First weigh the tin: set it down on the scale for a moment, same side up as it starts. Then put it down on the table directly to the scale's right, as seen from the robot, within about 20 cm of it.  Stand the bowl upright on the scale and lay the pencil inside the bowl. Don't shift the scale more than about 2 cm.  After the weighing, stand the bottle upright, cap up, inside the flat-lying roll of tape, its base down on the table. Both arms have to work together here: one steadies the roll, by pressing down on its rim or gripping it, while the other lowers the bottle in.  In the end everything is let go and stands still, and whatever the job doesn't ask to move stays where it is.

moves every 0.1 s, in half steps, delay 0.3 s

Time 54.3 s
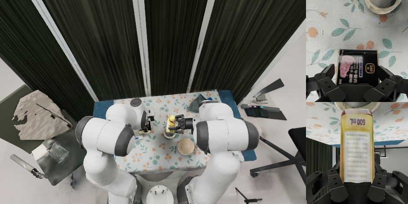C558 R524777373407534511488499401053e564654306 L482799382512599501516500401085e456652306

hold
hold
hold
L504490500
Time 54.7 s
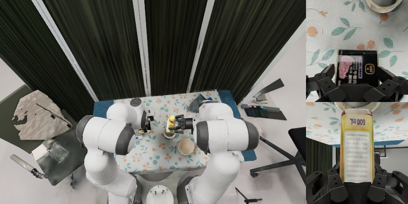C558 R524777373407534511488499401053e564654306 L482800382512599501515499401085e456653307

L508482501
L512470501
L516458502
L517454492
L518452482
L513458471506502503500
L510464465514508504500
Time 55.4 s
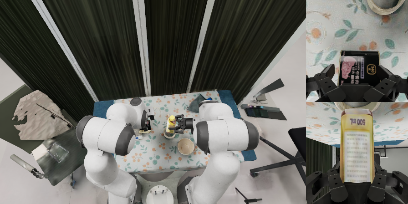C558 R524777373407534511488499401053e564654306 L483798384512599503515501401085e456653307

L504470462516508504500
L502476464512504503500
L502480468508502503500
L503480474
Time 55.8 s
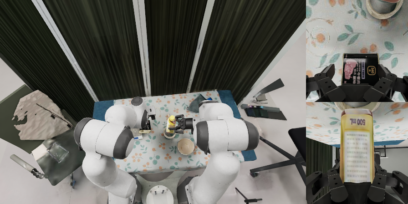C558 R524777373407534511488499401053e564654306 L484795384512599506512505401085e455652304

L504482478
L504482478
L504484482
L502488486
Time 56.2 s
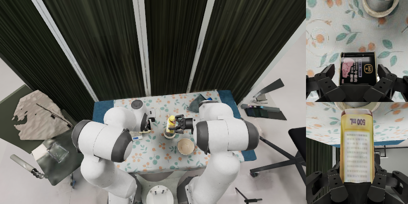C558 R524777373407534511488499401053e564654306 L484794382511599510509509401085e454651301

L499492492
L498498498
hold
L498504504
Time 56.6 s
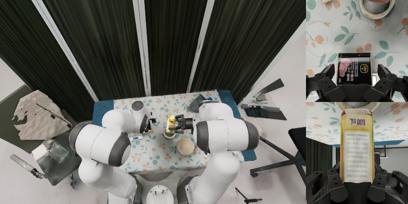C558 R524777373407534511488499401053e564654306 L485792380511599511509510401085e453650298

L498504504
L498504504
L500504504
L500504504
L502504502
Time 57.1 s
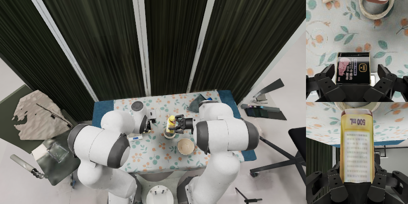C558 R524777373407534511488499401053e564654306 L485791380511599511510510401085e452649297

L502504502
L502504502
L497520506498500498500
L493532507
L489542511
L489546513
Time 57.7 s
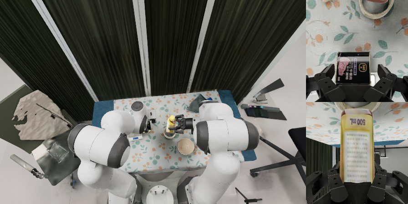C558 R524777373407534511488499401053e564654306 L484792379511599511510510401085e453650297

L490534517
L496520520
L499508524
L501500526
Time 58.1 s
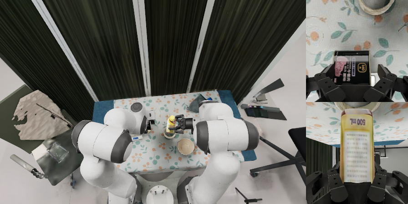C558 R524777373407534511488499401053e564654306 L483797379511599509511508401085e454651301

L499500524
L498500522
L496504520
L496506518
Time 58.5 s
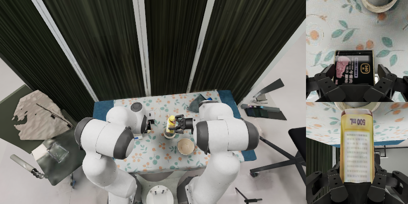C558 R524777373407534511488499401053e564654306 L482799381511599510511508401085e456652304

L496508518500500498500
L496510518496500498500
L494512517491496495500
L492516515483494494500
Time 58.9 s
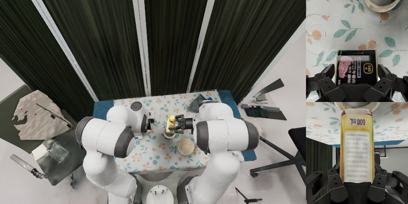C558 R524777373407534511488499401053e564654306 L482799382511599510511508401085e456652305

L494512515485496494500
L498508514490498497500
L501504512
L501500508
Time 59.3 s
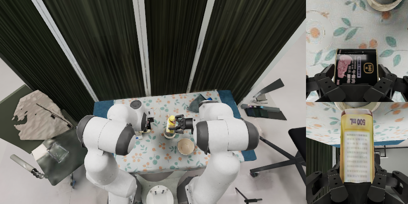C558 R524777373407534511488499401053e564654306 L481801383511599505513504401085e456653308

L501500508
L501498508
L501498506
L501498506
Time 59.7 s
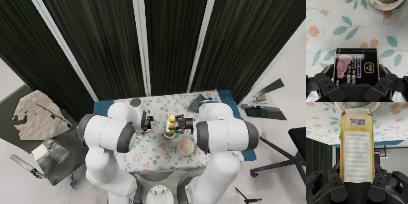C558 R524777373407534511488499401053e564654306 L481802384511599503514501401085e457654310

hold
hold
hold
hold
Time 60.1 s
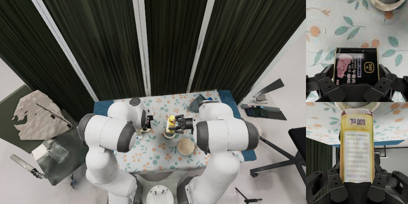C558 R524777373407534511488499401053e564654306 L481801385512599502514500401085e457654310

hold
L502500498500500500460
L500500498500500500460
L500500496500500500460
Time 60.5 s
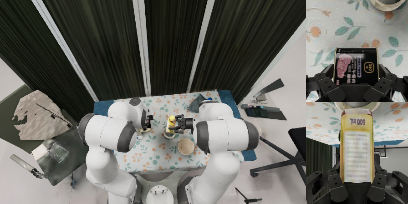C558 R524777373407534511488499401053e564654306 L481801385512599502513500401085e457654310

L500500496500500500460
L500500496500500500460
hold
hold
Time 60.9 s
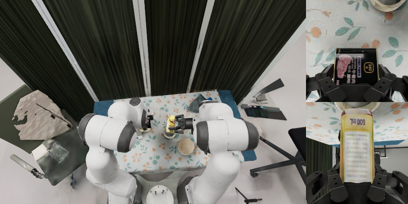C558 R524777373407534511488499401053e564654306 L481801385512599502513501401083e457654310

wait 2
L505484494
L509468495
L518466486501500488490
L526464481504498478490
L535468474508496465490
L538472464511498459490
L525474471509498469490
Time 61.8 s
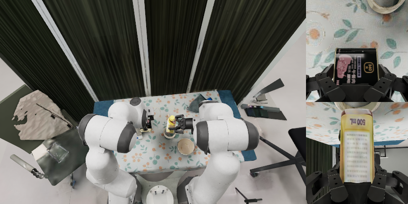C558 R524777373407534511488499401053e564654306 L483801384515599501514499401083e457654309

L519476476509500473490
L516476484509500475490
L515480490509500475490
L513486491508500479490
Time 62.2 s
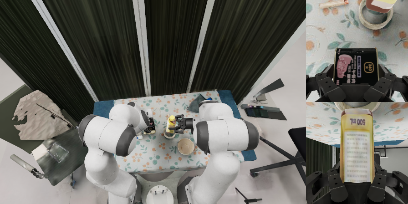C558 R524777373407534511488499401053e564654306 L489800379532595504516499401083e457653307

L506492497508500487490
L502498500505500492490
L500500504
L497504506
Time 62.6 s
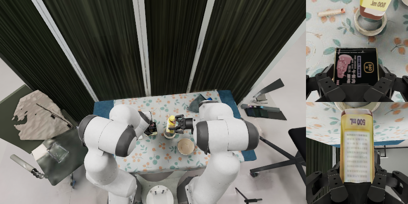C558 R524777373407534511488499401053e564654306 L492801377542591507516500401083e457653307

L497506508
L497504512
L496504514
L496500516
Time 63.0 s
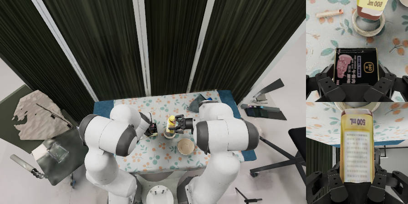C558 R524777373407534511488499401053e564654306 L492802375543590507516500401083e458653308

L496500516
L496500516
L496500516
L496500516
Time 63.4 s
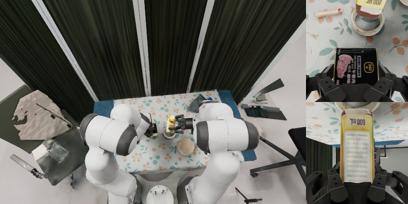C558 R524777373407534511488499401053e564654306 L492803375544590507516500401083e458653308

L496500514
L497500510
L499500506
hold
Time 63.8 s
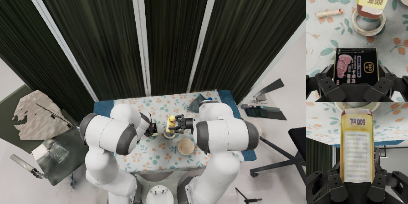C558 R524777373407534511488499401053e564654306 L492803376544590508516501401083e458654309

hold
hold
hold
L500500500500500500514
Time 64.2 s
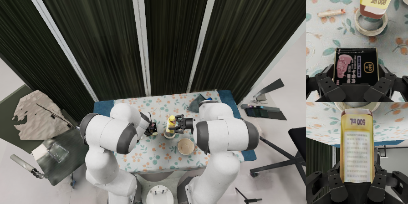C558 R524777373407534511488499401053e564654306 L492803377544589508516501401083e458654309

hold
hold
hold
hold
hold
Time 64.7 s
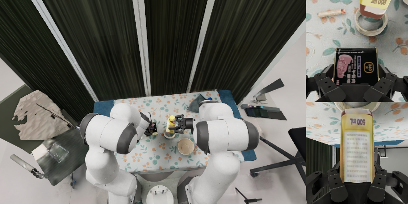C558 R524777373407534511488499401053e564654306 L492803377544589508516501401085e458654309

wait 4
L500474498
L502448498
L516432504500512498500
L527420507498522496500
L535430508497534494500
L537448508497542492500
L541470511495546493500
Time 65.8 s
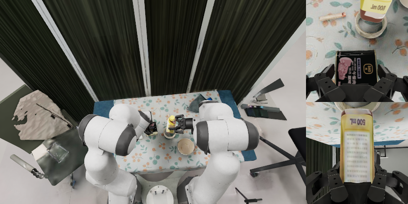C558 R524777373407534511488499401053e564654306 L494799378544589507512501401085e457653307

L543486511495550493500
L547496515495554493460
L546506519494556495460
L546510523494556495460
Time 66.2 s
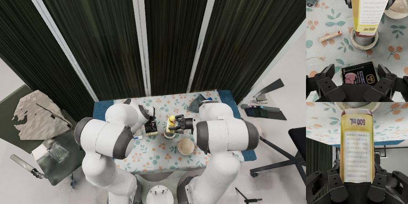C558 R524777373407534511488499401053e564654306 L501791380549587497492501400085e455652305

L542512525494554495460
L530512519494542497460
L520518516496540498460
L513522509496538500460
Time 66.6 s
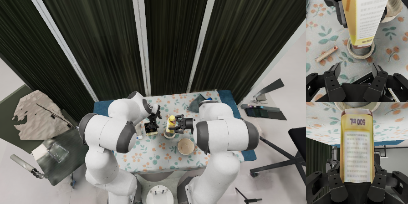C558 R524777373407534511488499401053e564654306 L509790382550585483466501406058e457654311

L509522505496538500466
L504522502496532500475
L498522502496528502484
L494522499496524502494
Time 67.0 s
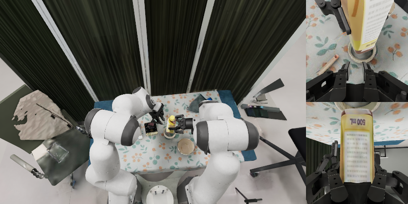C558 R524777373407534511488499401053e564654306 L514791385549583473449502414020e460658318

L492518499496520502500
L492516497498518502500
L492514497498518504500
L492508495498514504499
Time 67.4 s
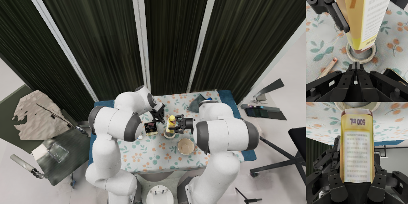C558 R524777373407534511488499401053e564654306 L515795385547582467439503421001e461661323

L492504495498510504499
L492500495498508504499
L491498495497506506499
L491498495497506506499
